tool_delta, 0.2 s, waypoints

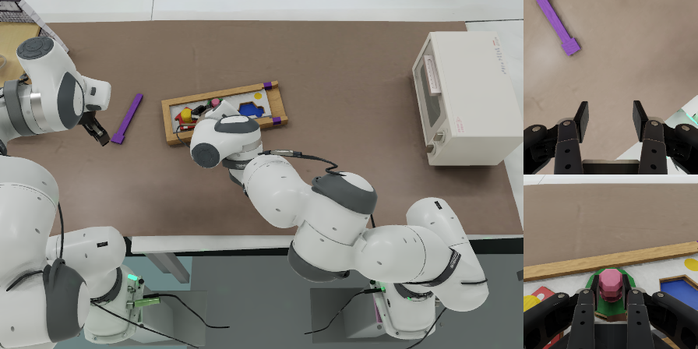R -147 1137 756, -3 58 81, 100 2 3, 28. L -431 992 565, 0 100 1, 70 0 -72, 49. Camera 1200, 0 91 42, 100 0 0

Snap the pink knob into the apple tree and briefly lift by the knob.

R533501474499499500473 L500500500
